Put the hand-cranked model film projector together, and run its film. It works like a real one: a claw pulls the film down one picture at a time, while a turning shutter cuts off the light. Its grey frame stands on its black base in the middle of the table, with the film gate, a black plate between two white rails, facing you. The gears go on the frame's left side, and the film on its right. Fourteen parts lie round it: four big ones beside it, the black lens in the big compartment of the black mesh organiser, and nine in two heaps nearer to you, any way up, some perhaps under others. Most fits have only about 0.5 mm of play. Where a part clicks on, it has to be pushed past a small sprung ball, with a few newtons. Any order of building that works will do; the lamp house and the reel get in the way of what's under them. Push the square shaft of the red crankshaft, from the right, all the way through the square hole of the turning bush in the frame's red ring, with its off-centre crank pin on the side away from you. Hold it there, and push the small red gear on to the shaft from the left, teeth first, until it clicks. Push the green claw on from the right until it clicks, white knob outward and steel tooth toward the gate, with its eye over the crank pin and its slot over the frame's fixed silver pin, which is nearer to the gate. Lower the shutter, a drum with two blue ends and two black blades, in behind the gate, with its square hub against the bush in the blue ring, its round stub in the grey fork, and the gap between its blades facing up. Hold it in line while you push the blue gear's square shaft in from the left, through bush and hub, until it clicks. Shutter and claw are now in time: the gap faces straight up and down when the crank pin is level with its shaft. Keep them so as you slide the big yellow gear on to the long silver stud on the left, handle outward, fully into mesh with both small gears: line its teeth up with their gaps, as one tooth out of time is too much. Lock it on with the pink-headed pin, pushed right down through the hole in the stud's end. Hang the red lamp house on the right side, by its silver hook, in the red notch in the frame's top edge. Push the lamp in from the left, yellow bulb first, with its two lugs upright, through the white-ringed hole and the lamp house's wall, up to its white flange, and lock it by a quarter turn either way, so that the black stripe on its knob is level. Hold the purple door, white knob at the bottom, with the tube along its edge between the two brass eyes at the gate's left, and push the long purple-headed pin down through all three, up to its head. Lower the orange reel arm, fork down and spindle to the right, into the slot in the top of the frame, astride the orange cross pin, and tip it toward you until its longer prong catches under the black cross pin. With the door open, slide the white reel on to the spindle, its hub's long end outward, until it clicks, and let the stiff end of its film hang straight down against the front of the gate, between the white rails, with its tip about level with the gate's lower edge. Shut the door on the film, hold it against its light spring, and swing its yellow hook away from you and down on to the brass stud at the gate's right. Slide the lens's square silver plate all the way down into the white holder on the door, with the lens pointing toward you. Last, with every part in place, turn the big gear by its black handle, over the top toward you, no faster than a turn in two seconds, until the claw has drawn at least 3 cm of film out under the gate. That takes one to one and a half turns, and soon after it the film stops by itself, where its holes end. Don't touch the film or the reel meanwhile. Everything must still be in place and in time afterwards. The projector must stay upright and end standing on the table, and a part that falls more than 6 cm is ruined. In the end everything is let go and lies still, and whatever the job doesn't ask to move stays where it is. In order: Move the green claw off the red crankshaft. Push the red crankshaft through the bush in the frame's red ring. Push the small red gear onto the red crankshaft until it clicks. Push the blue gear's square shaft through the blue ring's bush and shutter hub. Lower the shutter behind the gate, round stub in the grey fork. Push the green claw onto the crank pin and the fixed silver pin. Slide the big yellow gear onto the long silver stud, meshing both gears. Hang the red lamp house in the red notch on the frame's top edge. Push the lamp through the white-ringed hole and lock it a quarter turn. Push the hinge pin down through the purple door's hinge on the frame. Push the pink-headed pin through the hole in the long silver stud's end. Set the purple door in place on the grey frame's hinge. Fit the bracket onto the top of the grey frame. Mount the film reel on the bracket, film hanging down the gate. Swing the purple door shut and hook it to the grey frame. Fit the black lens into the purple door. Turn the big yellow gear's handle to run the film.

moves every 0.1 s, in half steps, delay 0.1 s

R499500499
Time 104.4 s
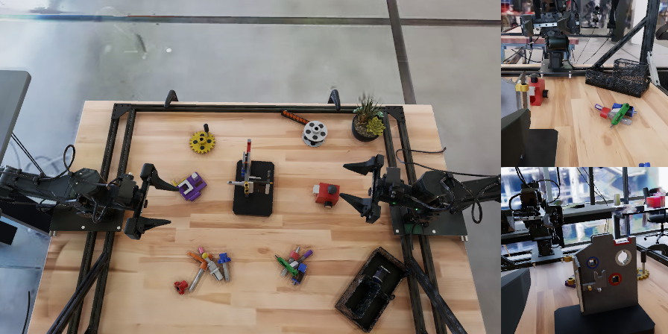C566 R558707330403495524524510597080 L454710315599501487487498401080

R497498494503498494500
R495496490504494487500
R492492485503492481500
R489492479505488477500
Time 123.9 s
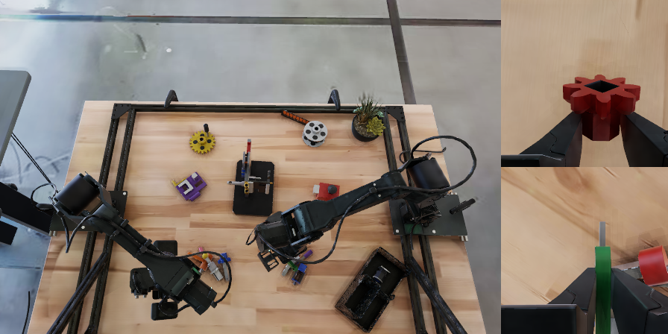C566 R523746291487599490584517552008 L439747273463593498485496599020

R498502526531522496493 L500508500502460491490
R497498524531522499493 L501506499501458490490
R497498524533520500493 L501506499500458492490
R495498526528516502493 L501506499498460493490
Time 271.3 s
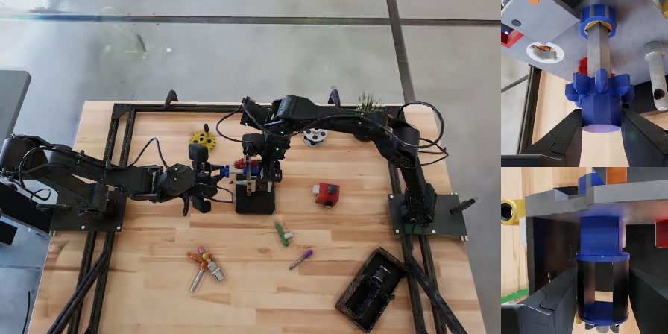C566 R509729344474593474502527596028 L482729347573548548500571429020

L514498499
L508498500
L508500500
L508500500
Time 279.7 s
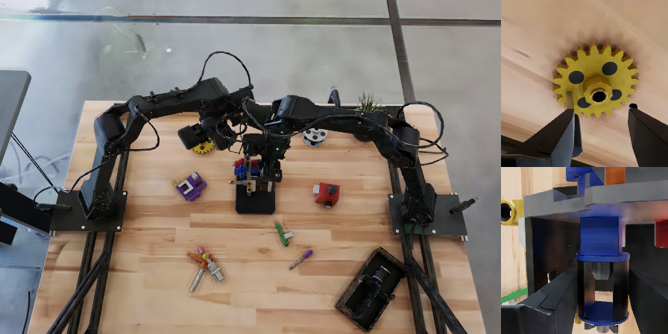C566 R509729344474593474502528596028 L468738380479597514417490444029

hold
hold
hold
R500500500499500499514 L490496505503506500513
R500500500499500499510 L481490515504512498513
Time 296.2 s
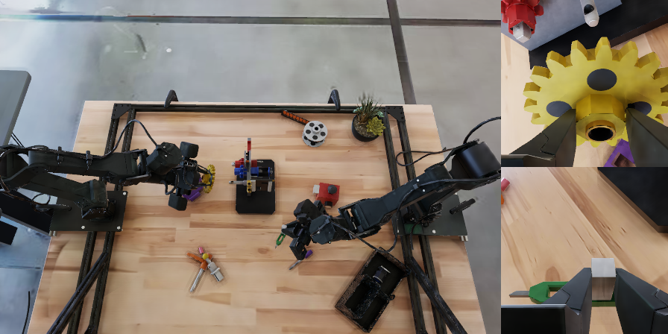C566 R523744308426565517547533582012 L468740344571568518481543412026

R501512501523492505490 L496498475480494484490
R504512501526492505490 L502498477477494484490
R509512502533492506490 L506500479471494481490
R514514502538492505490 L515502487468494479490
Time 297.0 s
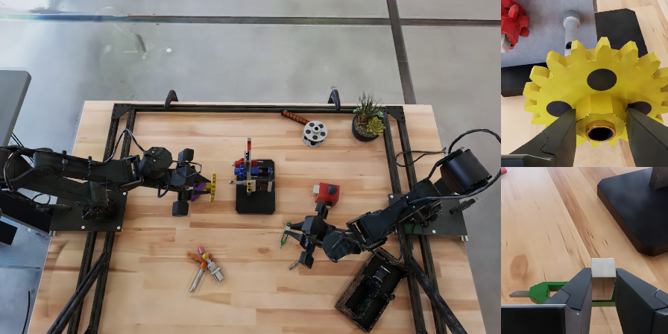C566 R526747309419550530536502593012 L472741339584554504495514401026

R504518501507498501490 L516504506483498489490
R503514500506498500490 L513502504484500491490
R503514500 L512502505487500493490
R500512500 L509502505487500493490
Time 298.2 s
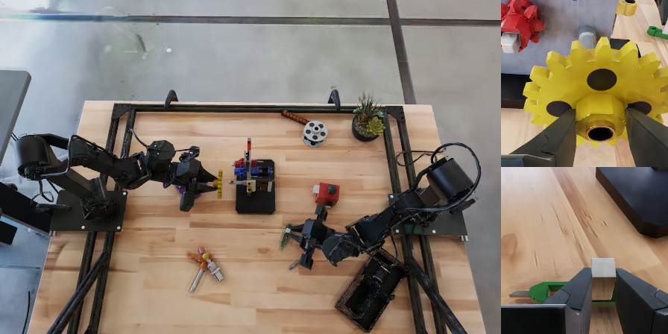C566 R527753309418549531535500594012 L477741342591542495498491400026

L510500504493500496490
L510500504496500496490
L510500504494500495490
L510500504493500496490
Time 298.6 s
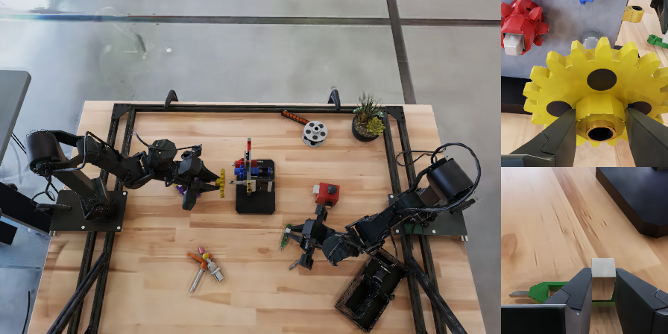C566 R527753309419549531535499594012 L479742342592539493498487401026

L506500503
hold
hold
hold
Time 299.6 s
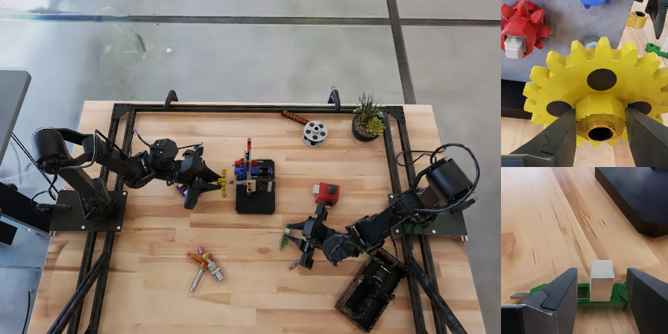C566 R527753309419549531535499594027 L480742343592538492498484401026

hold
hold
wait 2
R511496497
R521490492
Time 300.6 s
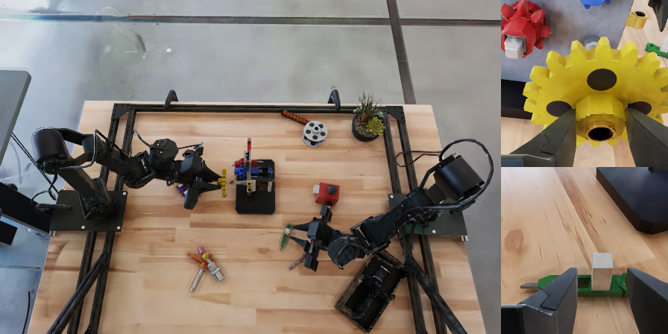C566 R530751307419549531535499594027 L480742343592538492498484401026

R518492495501498482500
R511492497500494470500
R510490498500494465500
R511490502500496462500
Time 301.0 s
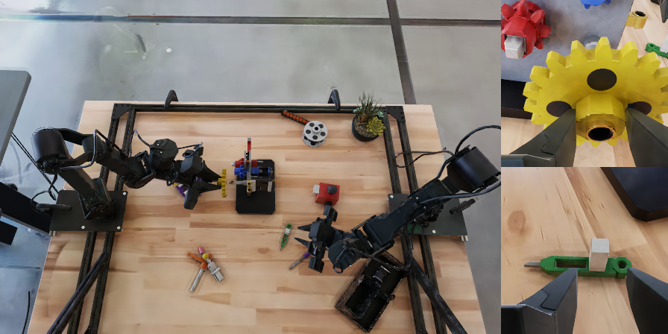C566 R534749306428563529531492595027 L480742343592538492498484401026

R507492504497498462500
R503494503496498463500
R494500503493498463500
R489504503493498461500
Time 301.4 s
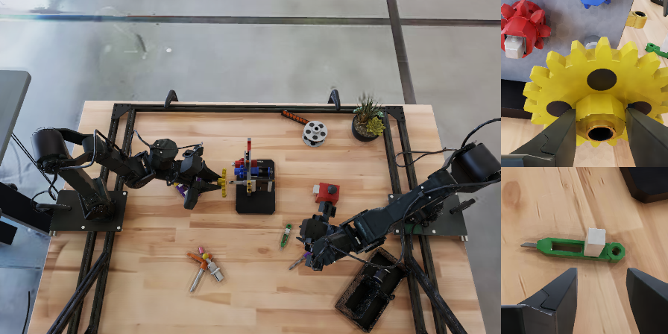C566 R534748306446580526528487595027 L480742343592538492498484401026

R483504504490500461500
R482500502489502462500
R489500500493500478500
R489500500494500480500
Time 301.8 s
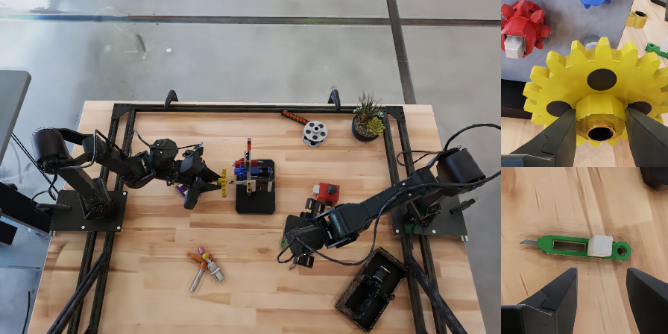C566 R531749307466591521526487596027 L480742343592538492498484401026

R487500502492502476500
R487496502491502481500
R493498502491504481500
R490496502492504479500
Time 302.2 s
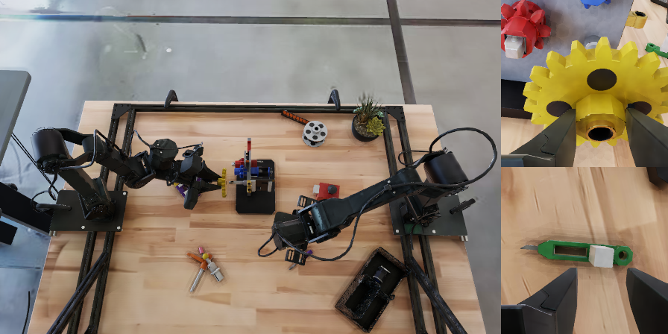C566 R528748307480597516525489596027 L480742343592538492498484401026

R489494503491504478500
R496498502494502486500
R493496502489504482500
R492492503486506474500
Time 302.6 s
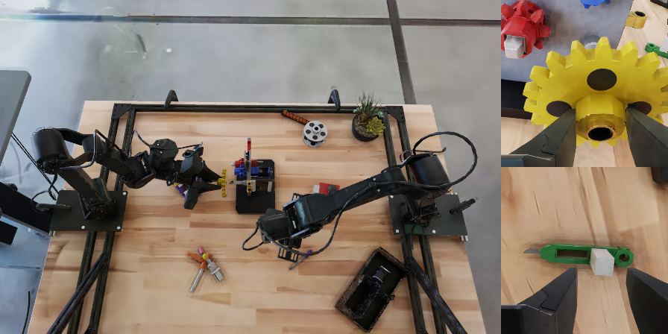C566 R527748307491599512527491596027 L480742343592538492498484401026

R490486507483508468500
R496486507480510468500
R498484509479512470500
R499482507479512470500
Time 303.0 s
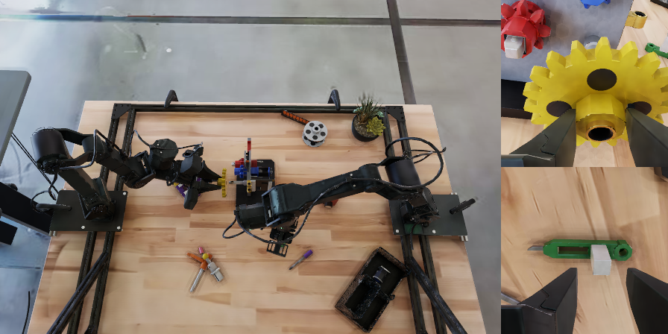C566 R525745309515599498533497594027 L480742343592538492498484401026

R500488506488506481500
R501496501495502493500
hold
hold
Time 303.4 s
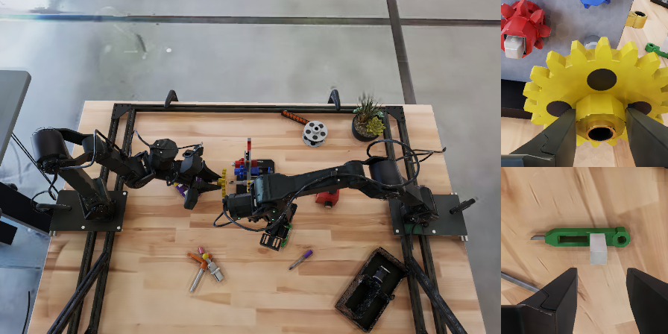C566 R525743309523597491536500593027 L480742343592538492498484401026

hold
hold
R503512500 L503500500
R507524498501500499500 L504500501
R507528498 L504500501
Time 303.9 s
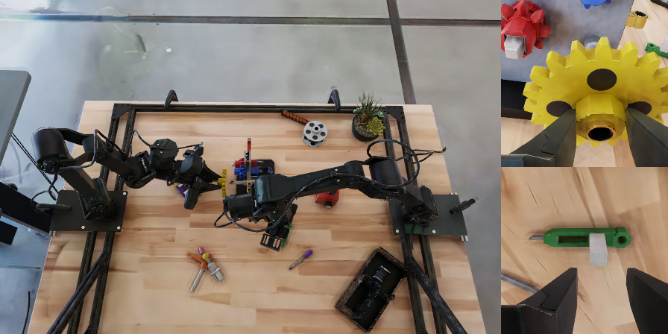C566 R526746309523597491536500593027 L480742343592538492498484401026

R506526497 L507500501
R504528498501500499500 L510500501
R506528500 L510500501
R503518500 L506500500
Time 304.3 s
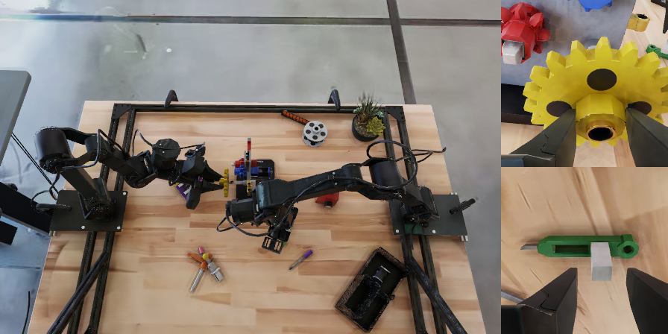C566 R527750309524597492535499594027 L482742343592538492498484401026

R504518498 L508498500
R503520497 L511500500
R506518500 L510500501
R501508499 L513498501
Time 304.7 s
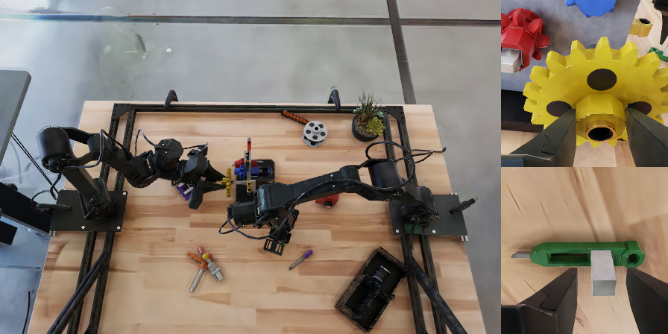C566 R528755308524597492535499594027 L484742343592537492498485401026

L516500501
L511500500
L511500500
L511500500
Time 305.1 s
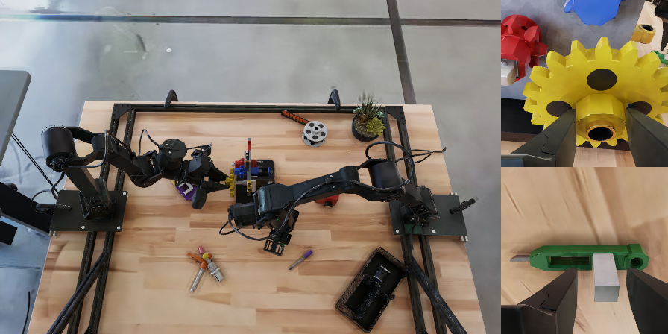C566 R528755308524597492535499594027 L486742343592538492498485401026

L511500500
L510500498
L511500500
L510500501
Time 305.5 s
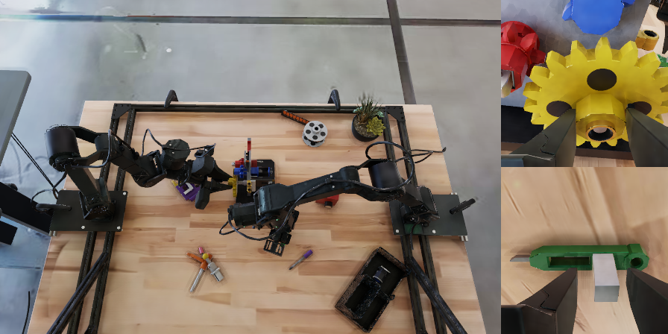C566 R528755308524597492535499594027 L488742343592538492498485401026

L508500500
L508500500
L508500500
L508500500
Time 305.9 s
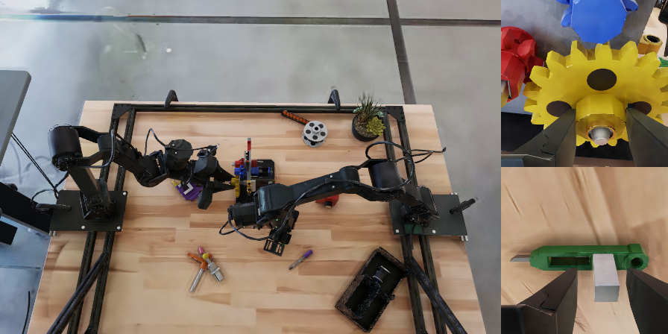C566 R528755308524597492535499594027 L490742343592538492498485401026

L508500500
L510500501
L510500501
L510500501
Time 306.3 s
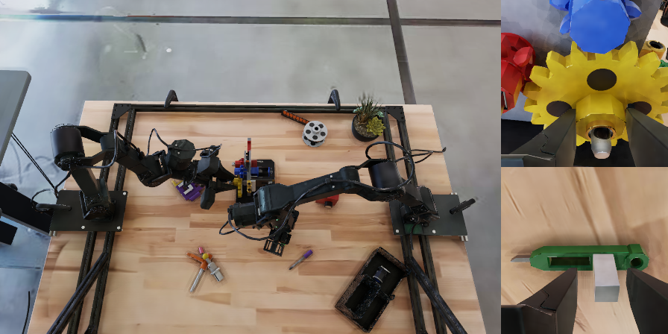C566 R528755308524597492535499594027 L492742343592538492498485401026

L508500500
L506500500
hold
hold
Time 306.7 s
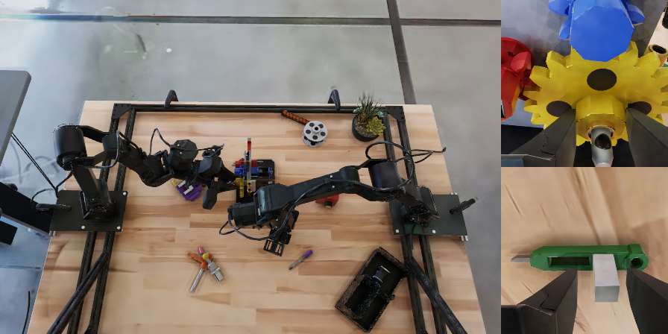C566 R528755308524597492535499594027 L493742343592538492498485401026

hold
hold
R500500500500500500473
R500500503500500500473 L504498498
R500500500500500500484 L504498501
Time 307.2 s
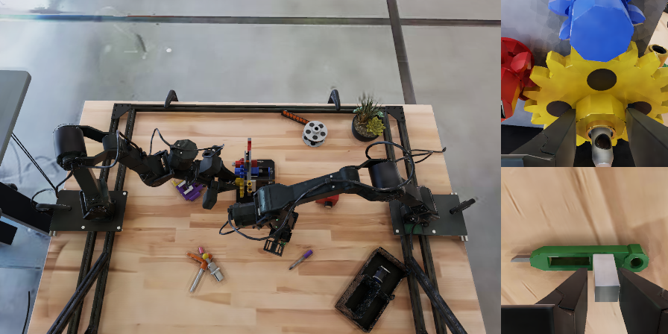C566 R528755308524597492535499594012 L493742343592538492498485401026

R500502500500500500489 L503500500
R500490500500500500489 L503500500
R501482501499500499489
R500482500
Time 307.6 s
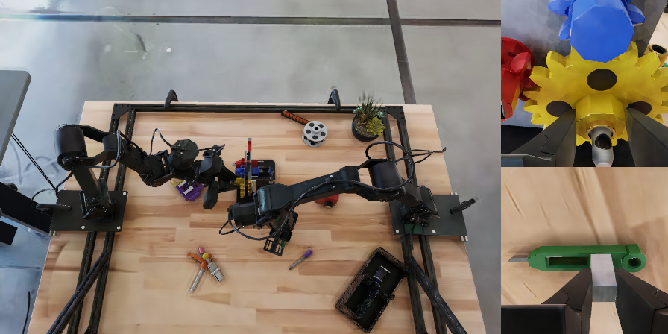C566 R528754308524597492535499594012 L493742343592538492498485401026

R500482500
R499482499
R500482500
R499482499
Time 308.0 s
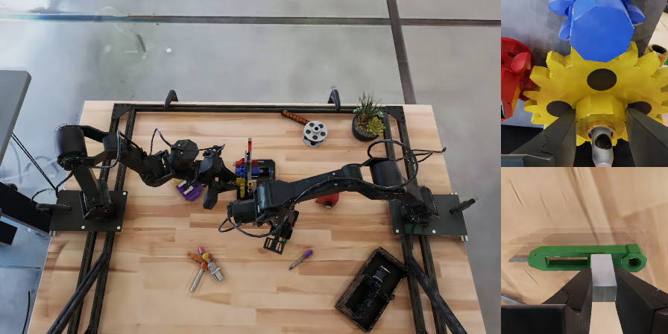C566 R528751309525597492536498593012 L493742343592538492498485401026

R500484500
R500486500
R500488500
R499488499
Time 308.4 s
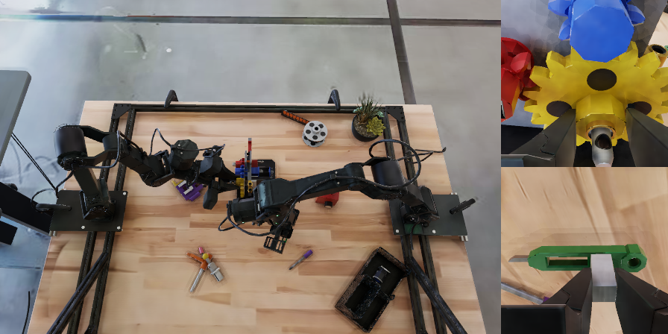C566 R528748309525597492536498593012 L493742343592538492498485401026

R500490497
R499490499
R500490500
R497488500
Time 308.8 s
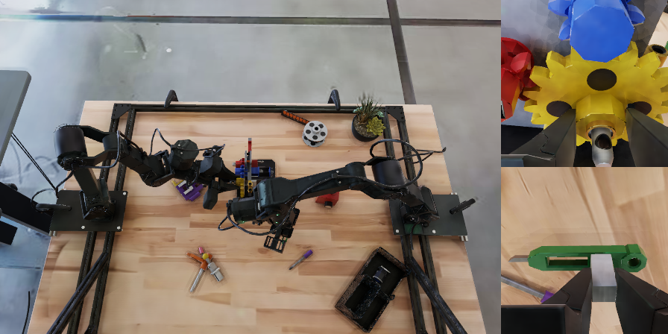C566 R528746309525597492536498593012 L493742343592538492498485401026

R500488500
R499488499
R500490500
R499488499
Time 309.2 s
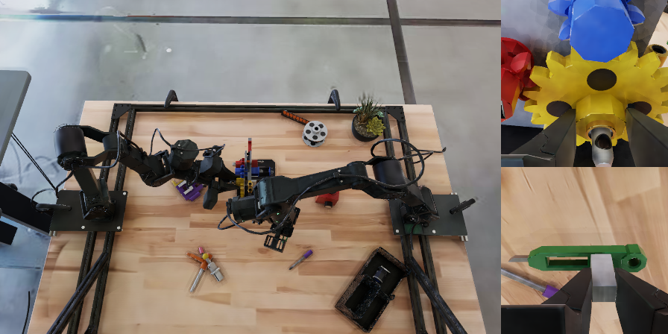C566 R528744309525597492536499593012 L493742343592538492498485401026

R499492499
R499494499
hold
hold
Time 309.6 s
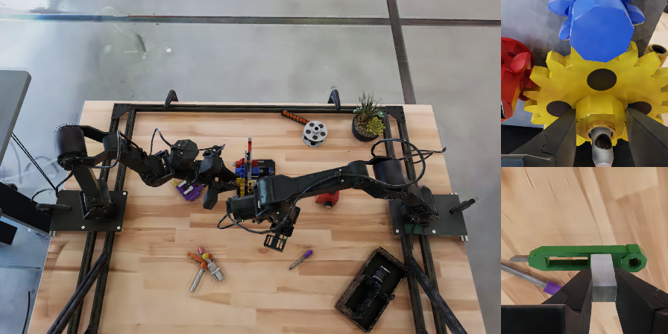C566 R528743309524597492536499593012 L493742343592538492498485401026

hold
R500492506496500516490
R499486513493500531490
R502486518492500541490
R506486517492500541490
R513488515493498540490
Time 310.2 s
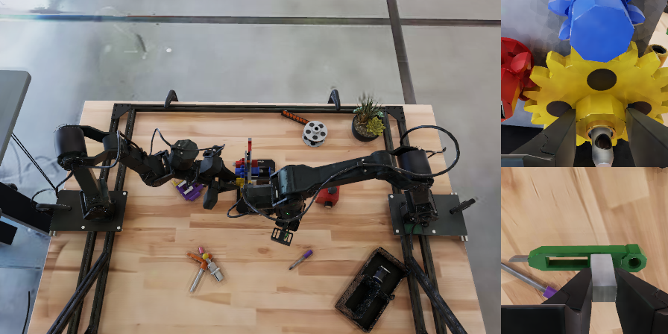C566 R529740311504599488535510593012 L493742343592538492498485401026

R513490515493498540490
R516492515496498540490
R520494513496498540490
R513496509497500524490
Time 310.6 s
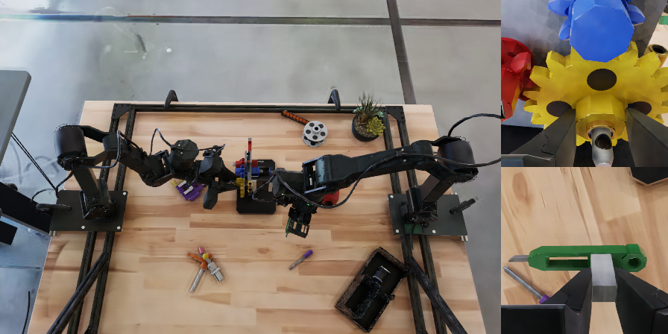C566 R532738314477596483529523593012 L493742343592538492498485401026

R512498508498500526490
R515498514500498533490
R508504521502498540490
R495506526502498540490
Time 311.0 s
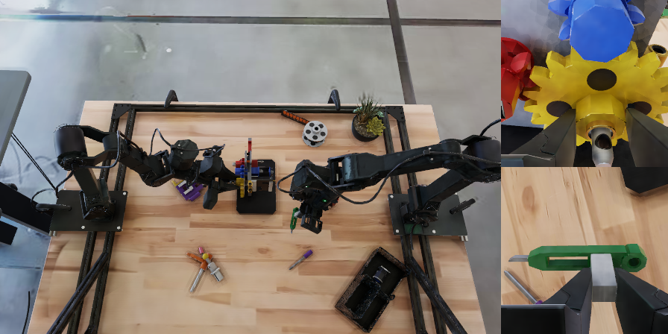C566 R534737317457589482523530593012 L493742343592538492498485401026

R495506517501498525490
R491502516502498518490
R484500520504498520490
R481502526504500522490
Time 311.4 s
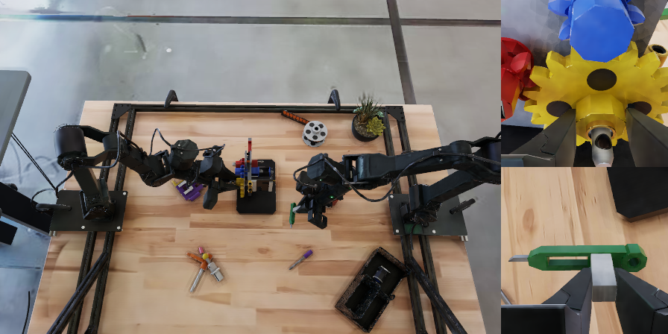C566 R533738321442580482516532593012 L493742343592538492498485401026

R485504522502500518490
R488502522504500517490
R485500525505500518490
R486502527506500517490
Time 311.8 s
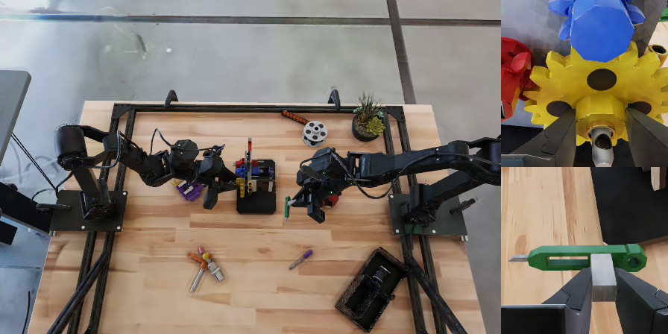C566 R530739325432571484512532594012 L493742343592538492498485401026

R485502525506498517490
R490502520505498513490
R491500522506500514490
R493500526508500515490
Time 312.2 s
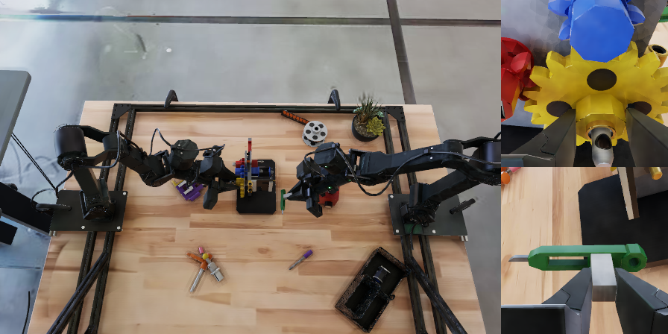C566 R527739330425564486508530595012 L493742343592538492498485401026

R493498529508500518490
R493498529508500518490
R495500517506500511490
R498498517508500512490
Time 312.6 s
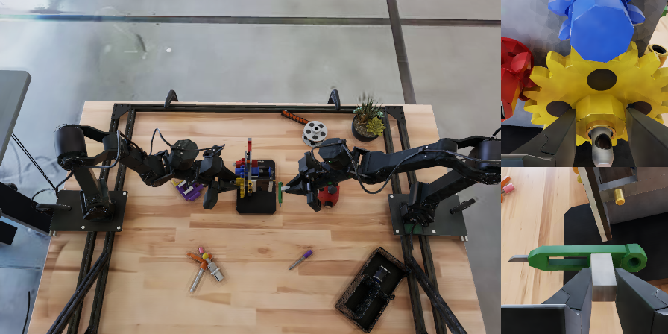C566 R525738336417555490505525597012 L493742343592538492498485401026

R501496523511500515490
R503494530512500516490
R501492528511500515490
R504494525512500516490
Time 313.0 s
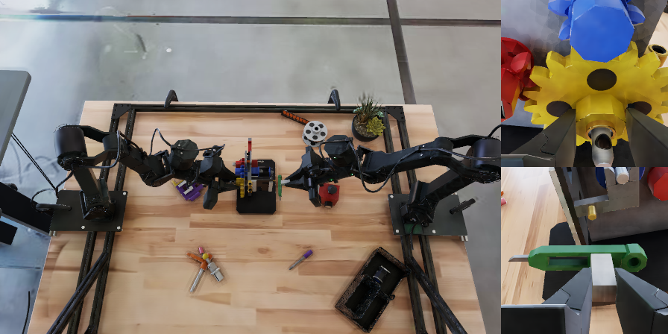C566 R525737340412547493503519598012 L493742343592538492498485401026

R507492525513500518490
R508492527515500516490
R506492520510500512490
R505494518510502512490
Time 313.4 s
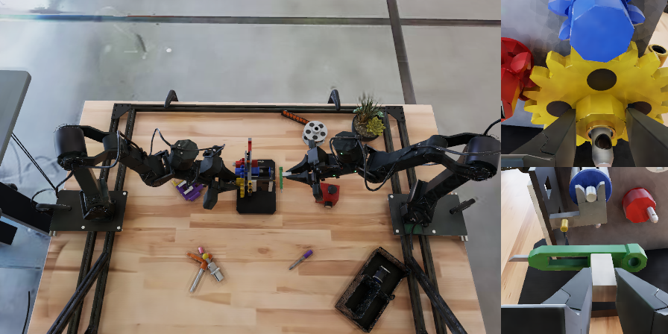C566 R526735346407537497501511599012 L493742343592538492498485401026

R505496518512502511490
R504498520512502511490
R502498513509500508490
R496502507504500504490
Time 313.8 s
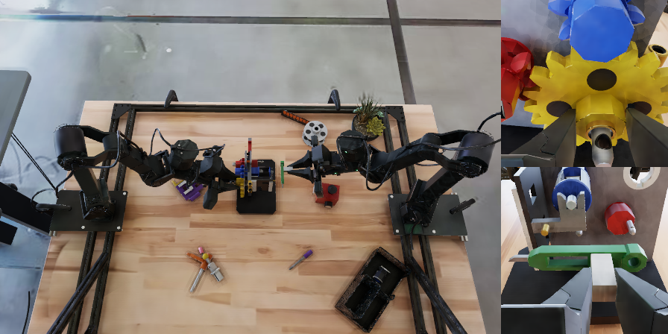C566 R527734349405530501502503600012 L493742343592538492498485401026

R492506506
R490508505501500501490
R490506505
R489506503
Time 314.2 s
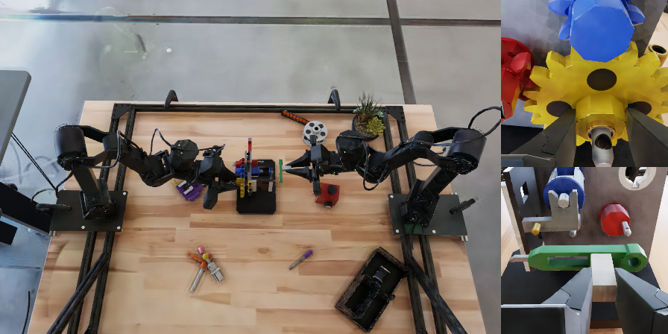C566 R526735350404529501501502600012 L493742343592538492498485401026

R490506505
R492504503501500501490
R493504505
R492504503501500501490
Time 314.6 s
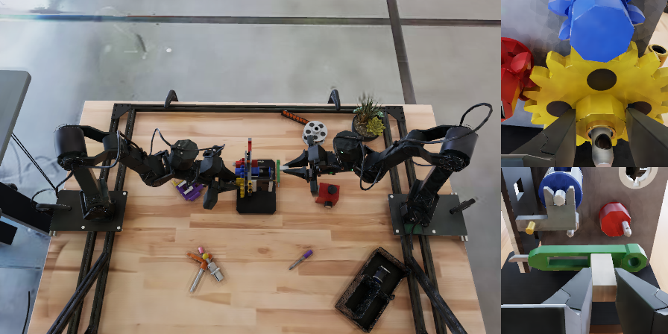C566 R524736351404528501501502600012 L493742343592538492498485401026

R492506503
R492506503501500501490
R492504503
R493504505
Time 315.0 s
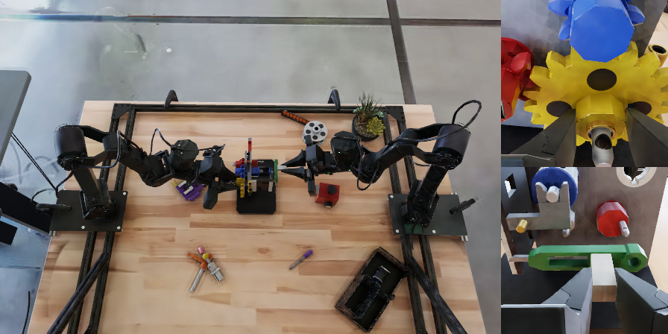C566 R522737352404528501501501600012 L493742343592538492498485401026

R492504503501500501490
R492506503
R494502500
hold
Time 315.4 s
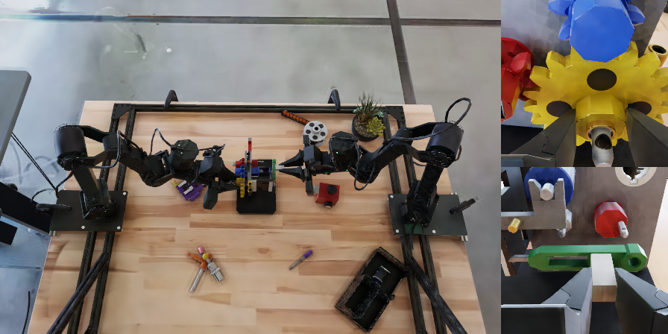C566 R521738352404527501501500600012 L493742343592538492498485401026

hold
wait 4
R490502502
R483502501500500503490
R485502502
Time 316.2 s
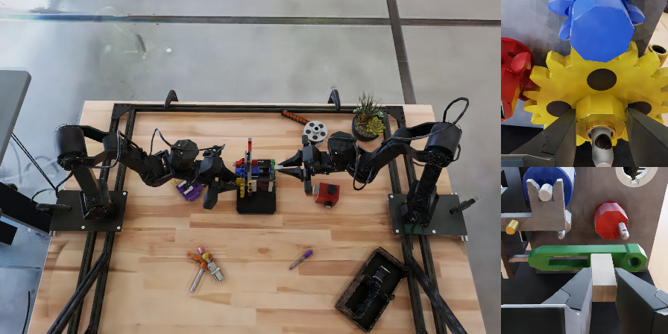C566 R520739352404527501501500600012 L493742343592538492498485401026

R486502501
R486502501499498499490
R486504501
R492502500
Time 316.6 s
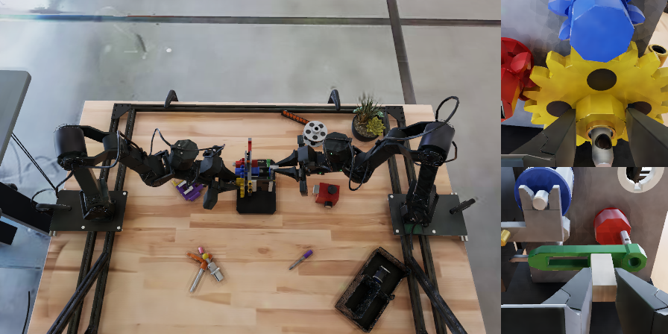C566 R517739353404526501501500600012 L493742343592538492498485401026

R491502498
R489500500
R489500500
R492500500
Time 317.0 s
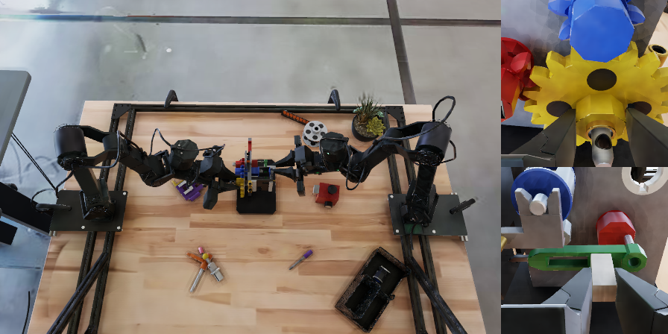C566 R515739352404526500500500600012 L493742343592538492498485401026

R492500500
R492500500
R493500499
R492500500
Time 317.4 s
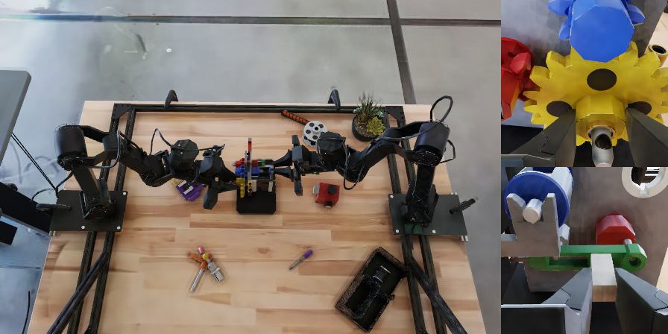C566 R513739352404527500500500600012 L493742343592538492498485401026

R492500500
R490500499
R492500500
R492500500
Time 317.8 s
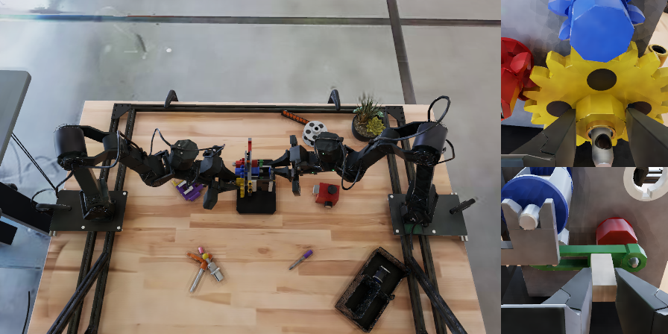C566 R512739352404527500500500600012 L493742343592538492498485401026

R492500500
R492500500
R494500500
R494500500
